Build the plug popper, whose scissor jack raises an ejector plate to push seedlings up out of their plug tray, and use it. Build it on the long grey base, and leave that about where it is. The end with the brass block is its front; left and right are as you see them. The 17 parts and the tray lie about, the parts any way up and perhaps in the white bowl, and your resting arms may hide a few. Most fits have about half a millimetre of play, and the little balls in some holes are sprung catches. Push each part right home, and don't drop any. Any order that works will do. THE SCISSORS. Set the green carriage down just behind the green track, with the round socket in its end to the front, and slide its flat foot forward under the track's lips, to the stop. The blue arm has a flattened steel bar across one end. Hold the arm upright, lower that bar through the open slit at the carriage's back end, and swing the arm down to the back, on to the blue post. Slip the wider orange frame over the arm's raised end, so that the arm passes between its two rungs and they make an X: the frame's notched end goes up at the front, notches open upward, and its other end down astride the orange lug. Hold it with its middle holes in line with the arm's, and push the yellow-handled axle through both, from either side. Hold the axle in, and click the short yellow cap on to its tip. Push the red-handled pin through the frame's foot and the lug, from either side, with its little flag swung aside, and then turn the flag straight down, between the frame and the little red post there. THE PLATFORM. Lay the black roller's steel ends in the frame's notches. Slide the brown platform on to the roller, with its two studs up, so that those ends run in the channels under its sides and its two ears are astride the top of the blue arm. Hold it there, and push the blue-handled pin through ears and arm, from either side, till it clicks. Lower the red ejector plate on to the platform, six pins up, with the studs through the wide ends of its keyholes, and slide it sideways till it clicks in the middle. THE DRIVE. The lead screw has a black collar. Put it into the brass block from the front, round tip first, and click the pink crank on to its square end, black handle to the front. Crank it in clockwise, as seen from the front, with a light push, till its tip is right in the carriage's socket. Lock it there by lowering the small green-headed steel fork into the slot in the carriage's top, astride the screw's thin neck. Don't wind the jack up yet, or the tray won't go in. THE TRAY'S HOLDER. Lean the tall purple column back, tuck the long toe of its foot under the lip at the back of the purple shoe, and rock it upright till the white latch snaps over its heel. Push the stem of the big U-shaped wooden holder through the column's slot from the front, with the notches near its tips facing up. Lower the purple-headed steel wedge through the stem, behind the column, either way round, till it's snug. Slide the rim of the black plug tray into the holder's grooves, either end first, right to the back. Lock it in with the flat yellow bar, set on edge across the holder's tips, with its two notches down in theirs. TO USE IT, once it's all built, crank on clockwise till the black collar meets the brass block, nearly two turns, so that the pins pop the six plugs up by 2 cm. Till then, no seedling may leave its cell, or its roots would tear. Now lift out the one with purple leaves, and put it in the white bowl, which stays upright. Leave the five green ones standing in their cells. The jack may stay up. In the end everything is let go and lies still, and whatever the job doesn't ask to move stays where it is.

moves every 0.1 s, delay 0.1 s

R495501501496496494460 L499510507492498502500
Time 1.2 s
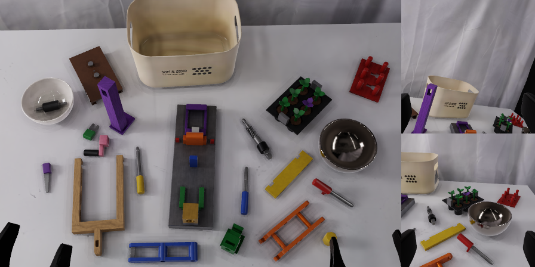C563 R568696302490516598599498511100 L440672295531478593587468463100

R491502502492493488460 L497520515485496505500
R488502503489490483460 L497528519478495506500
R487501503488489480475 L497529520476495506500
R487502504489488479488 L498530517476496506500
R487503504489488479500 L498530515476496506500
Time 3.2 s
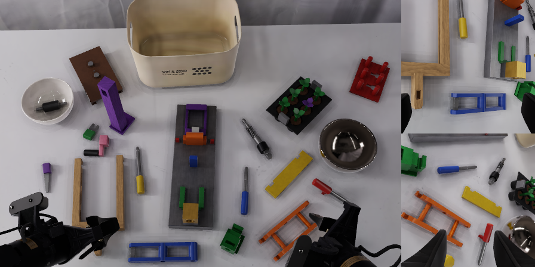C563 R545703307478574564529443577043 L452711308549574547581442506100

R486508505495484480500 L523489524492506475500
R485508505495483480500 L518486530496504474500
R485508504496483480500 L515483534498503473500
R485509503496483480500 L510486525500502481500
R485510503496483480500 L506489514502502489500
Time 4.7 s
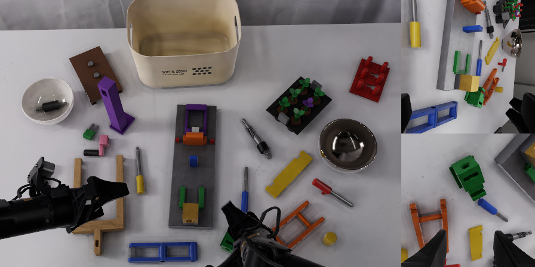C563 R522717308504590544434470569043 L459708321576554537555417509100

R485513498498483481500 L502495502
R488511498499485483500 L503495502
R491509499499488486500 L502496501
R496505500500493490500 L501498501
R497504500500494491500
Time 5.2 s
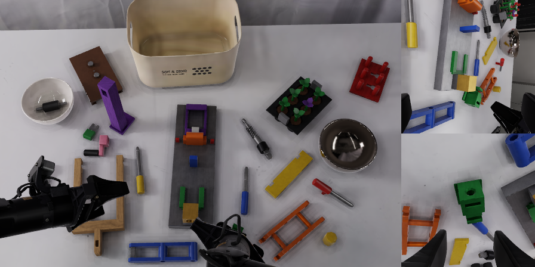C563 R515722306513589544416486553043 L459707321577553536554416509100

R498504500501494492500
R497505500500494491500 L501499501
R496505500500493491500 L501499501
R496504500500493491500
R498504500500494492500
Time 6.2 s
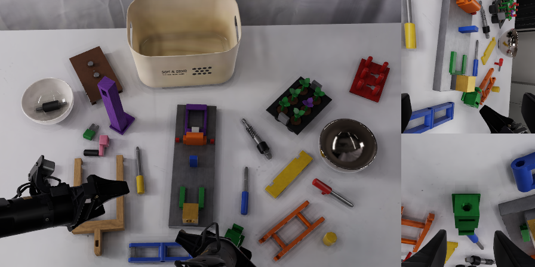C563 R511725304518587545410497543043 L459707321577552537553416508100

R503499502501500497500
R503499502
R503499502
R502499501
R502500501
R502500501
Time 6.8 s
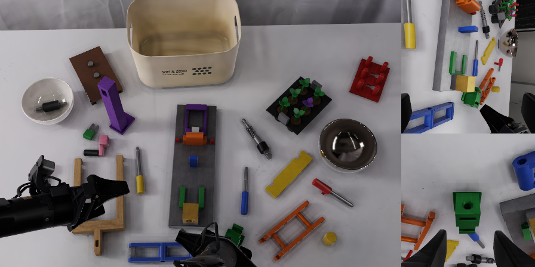C563 R512725305520587545410498543043 L459707321577552537553416508100

R502500501
R502500501
R502500501
R502500501
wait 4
R502510504
R503519508
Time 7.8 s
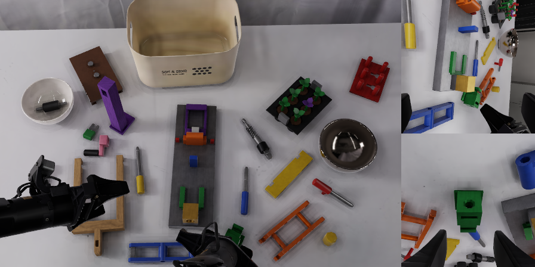C563 R512725305521586546410499543043 L459707321577552537553416508100

R503524510
R503522509
R503518508
R503516506
R502514505
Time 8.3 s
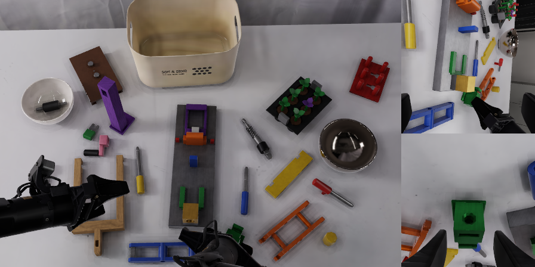C563 R513732308522586546409500542043 L459707321577552537553416508100

R502512504
R501511504
R502511504
R502511504
R502509503
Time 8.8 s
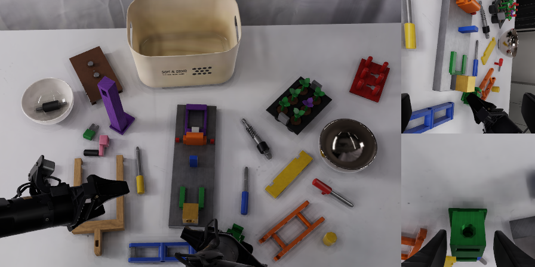C563 R514736310522586546409500542043 L459707321577552537553416508100

R501506502
R501504500
R501503500
R501503500
R501503500
R501503500
R501503500
R501503500
R501502500
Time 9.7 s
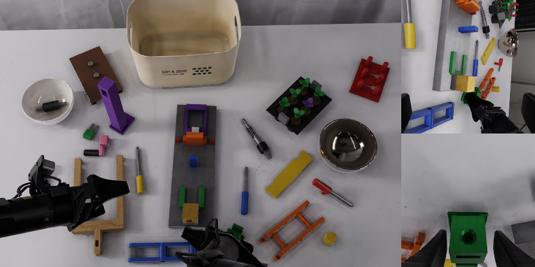C563 R514737310521586546409500542043 L459707321577552537553416508100

hold
hold
R500501500500500500460
R500501500500500500460
R500500500500500500472
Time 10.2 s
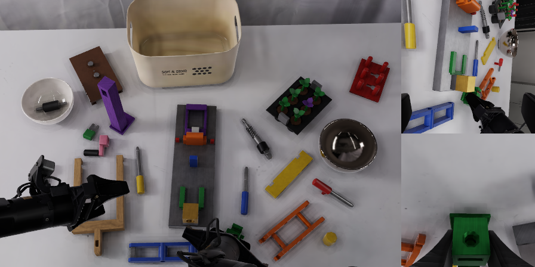C563 R515738310521586546409500542028 L459707321577552537553416508100

R500500500500500500473
R500500500500500500473
R500501500500500500473
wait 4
R498485501 L499502492499503506500
R497471502500499501490 L497505485498507511500
R497465502 L496505483498507513500
R491460509501497505490 L493507483499507515500
R485459514502495507490 L490507485499506516500
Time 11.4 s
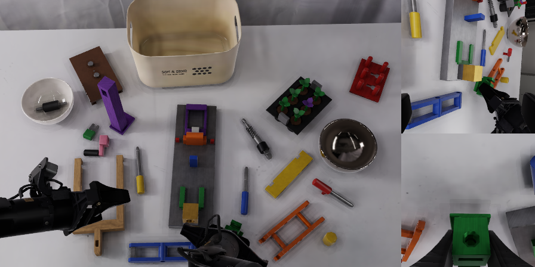C563 R513732311520586546409499541028 L459708317575559530561421506100

R482459517503494508490 L489507486500505516500
R480461522503492506490 L486506488500504517500
R479464525503490505490 L484505490501503517500
R478466528503488504490 L482505492502503518500
R478471531503487502490 L481503494503502518500
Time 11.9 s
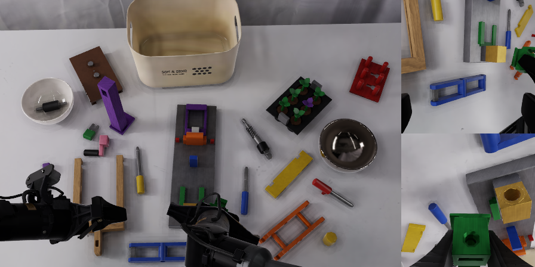C563 R506720319508586550405490531028 L455710311564574523576435501100

R476475534503485500490 L479502496504501518500
R477480535503485498490 L478501498505501517500
R479494536501485496490 L476499501506500518500
R480505536500485494490 L475497502507499519500
R483511532499487494490 L476495504507499517500
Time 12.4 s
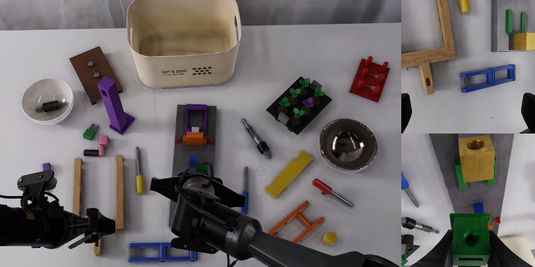C563 R498715333502585553401494513028 L448710308547585522588453495100

R487521522499490496490 L474492506509498517500
R490527514499493498490 L472489508510498518500
R492523508499496500490 L476490508510497516500
R495511505 L475487510511497516500
R497500503 L475485511511497515500
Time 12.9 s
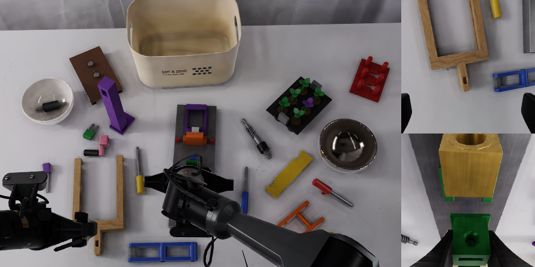C563 R494726339502586550400501502028 L439708308527592529596474492100

R497494503 L476483512512497514500
R497493503 L480483511511497511500
R498493503 L484485511510497509500
R498493502 L487486510509497507500
R497493502 L489487510509498506500
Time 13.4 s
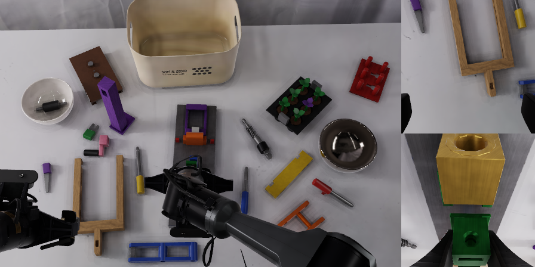C563 R494727339502587550400501502028 L432703309512592537599491492100

R497493502 L490488509509498505500
R497493502 L491488509508498505500
R497493502 L492488509508498505500
R497493502 L492489509507498505500
R498493502 L494490508507498503500
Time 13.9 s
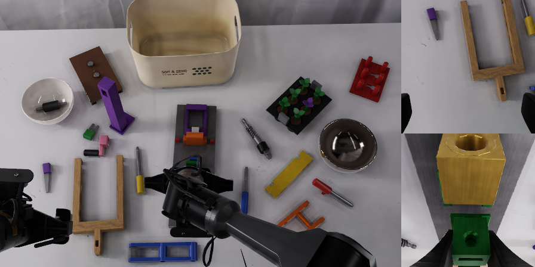C563 R494727339502587550400501502028 L429701310505591542600497493100

R498493502 L496492507506499502500
R498494502 L498493507505499501500
R498494502 L498494507505499501500
R498494502 L498494507505499501500
R498494502 L499494506505499501500
R498494502 L499494506504499500500
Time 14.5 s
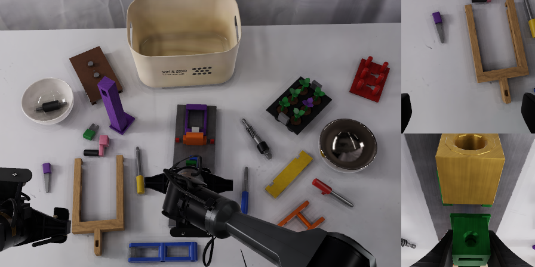C563 R494727340502586550400501502028 L428700311503590543600499493100

R498494502 L498494506504499500500
R498494502 L498494506504499501500
R498494501 L499495506504499501500
R499495501 L498495506504499500500
R499496501 L498495506504499500500
R500497501 L498495506504499501500
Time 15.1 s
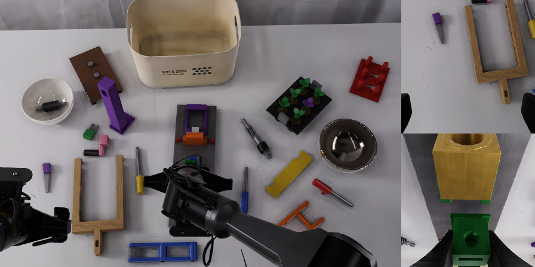C563 R494726340501586551400500502028 L428700311503590543600499493100

R500497501 L498495505504499501500
R500497501 L498495506504499501500
R499497500 L498495506504499500500
R499497500 L498495506504499500500
R500498500 L498495506504499501500
R499498500 L498495506504499501500
R500498500 L498495506504499501500
L498495506504499500500
L498495506504499500500
L498495506504499501500
L498495506504499501500
L508505502499500495500
L518514498494501488500
L526520496490502483500
L530523493488502481500
L531521492488501480500
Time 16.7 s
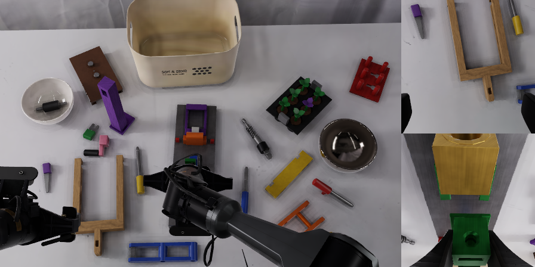C563 R494726340501586551400500502028 L434703311516591537599486492100

L531519493489501479500
L531514496490500478500
L530511498491499478500
L529507501493497477500
L527504504494496477500
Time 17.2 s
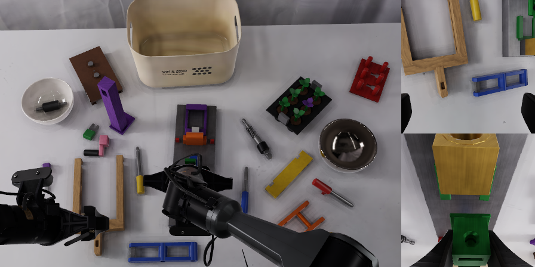C563 R494726340501586551400500501028 L447709310544586525590456495100

L525501508496495477500
L523499511497494477500
L519497514499493478500
L514496515500493481500
L510496513500493485500
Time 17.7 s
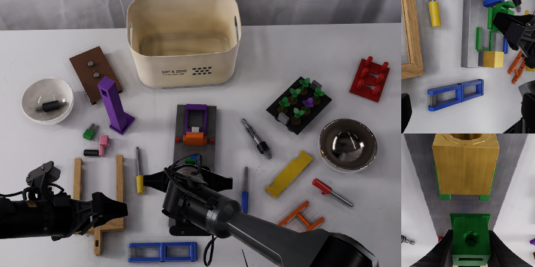C563 R494726340501586551400500501028 L457709314567569526571430502100

L505497511500494488500
L503499508500494491500
L501500507500495492500
L501500507500495493500
L501500507500496493500
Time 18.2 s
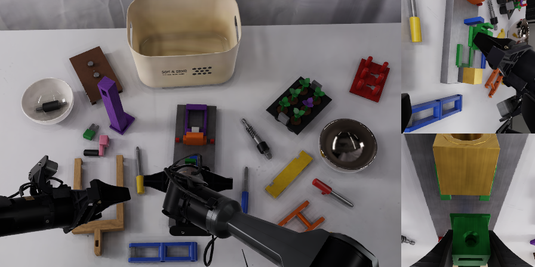C563 R494726340501586551400500501028 L459707319575558533560420506100

L501500506500496493500
L500501503499497495500
L500501500499498497500
L499502498
L499503498
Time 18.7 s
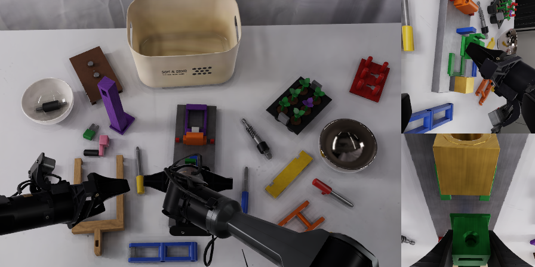C563 R494726340501586551400500501028 L460706322577552537554416507100

L499503497
L499503497
L499503497
L499503497
L500503497
L500503497
L499503497
L499503497
L500503497
L500503497
R501505501 L500503497
R502509502 L499503497
R502511503 L500503497
R502509503 L500503497
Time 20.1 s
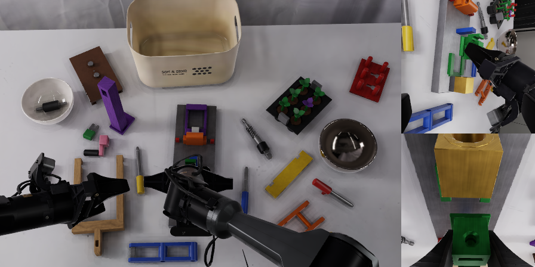C563 R494726340500586551400500500028 L460706322577552537553416507100

R502510503 L499502498
R503512502 L499502498
R503514502 L499502498
R503515502 L499502498
R502512502 L499502498
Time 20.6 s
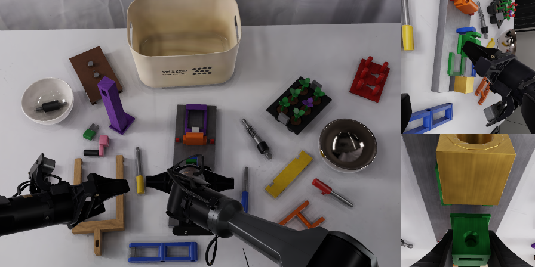C563 R494729341500586552400500500028 L460706322577552537553416507100

R502509501 L500502498
R502507501
R502506501
R502506500
R501506500
R501506500
R501506500
R501506500
R501506500
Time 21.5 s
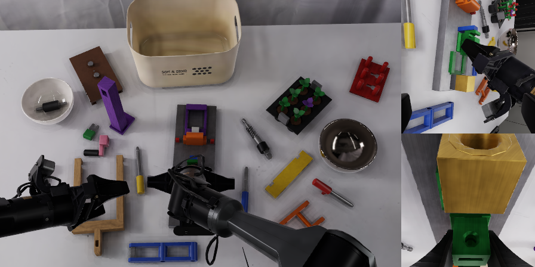C563 R495730341500586552400500500028 L459707321577552536553416508100

R501504500
R501503500
R500501500
hold
R500504500500500500508
R499507500
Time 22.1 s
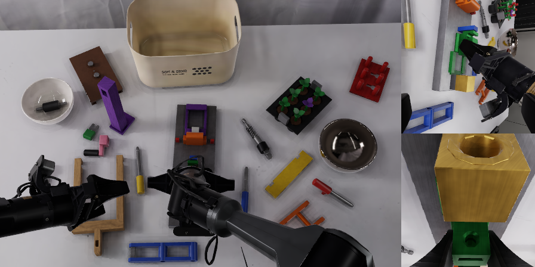C563 R495731341500586551400500501028 L459707321577552536553416508100

R499507498499501500500
R499505496
R501503496
R503503495
R502503493
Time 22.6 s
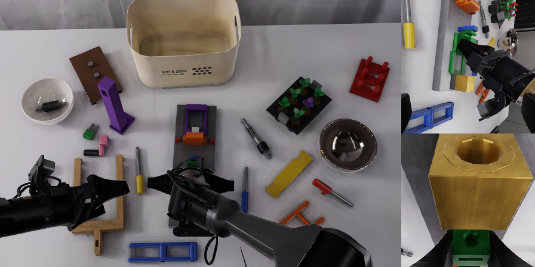C563 R495732342500586551400499501028 L459707321577552536553416508100

R500503492
R500503490
R500504487
R501504485
R500503487
